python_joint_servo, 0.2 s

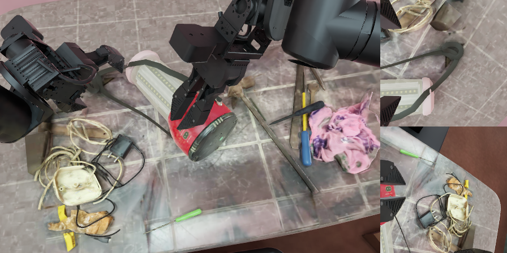R joints -93 -34 90 -99 -46 34 66, 405 45 195, -29 48 -83, 90 42 -8, 20. L joints -64 60 -62 -108 157 9 76, 524 208 149, 28 -17 -94, 53 -80 30, 103. Camera 155 59 761, 38 -5 -92, -12 -99 0
right.servo_j([-1.620, -0.601, 1.577, -1.730, -0.798, 0.601, 1.158])
right.gripper.move(0.020)
left.servo_j([-1.122, 1.047, -1.082, -1.884, 2.739, 0.163, 1.329])
left.gripper.move(0.103)

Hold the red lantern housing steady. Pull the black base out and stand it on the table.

right.servo_j([-1.645, -0.678, 1.637, -1.597, -0.668, 0.371, 1.400])
left.servo_j([-1.133, 0.862, -1.104, -1.859, 2.674, 0.041, 1.393])
left.gripper.move(0.104)
